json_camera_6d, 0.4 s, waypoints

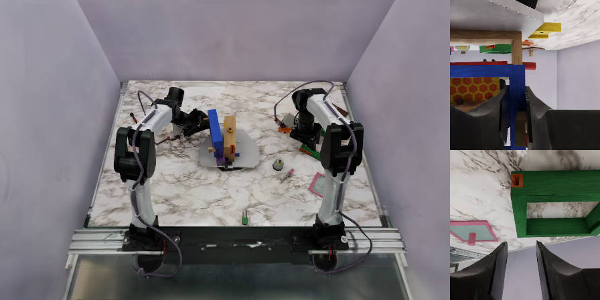R 365 -23 1026, 22 60 77, 53 -74 42, 35. L -55 -104 1015, 68 23 69, -18 -86 47, 16. Camera 951, 1 -50 -87
{"right": {"position": [0.365, -0.023, 1.026], "rotation": [-0.817, -0.319, 0.480, 0.532, -0.737, 0.417], "gripper": 0.035}, "left": {"position": [-0.055, -0.104, 1.015], "rotation": [-0.707, 0.445, 0.549, -0.179, -0.864, 0.470], "gripper": 0.016}}

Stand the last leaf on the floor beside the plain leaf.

{"right": {"position": [0.366, -0.023, 1.026], "rotation": [-0.818, -0.318, 0.479, 0.531, -0.738, 0.417], "gripper": 0.036}, "left": {"position": [-0.056, -0.100, 1.025], "rotation": [-0.712, 0.451, 0.538, -0.178, -0.857, 0.483], "gripper": 0.000}}
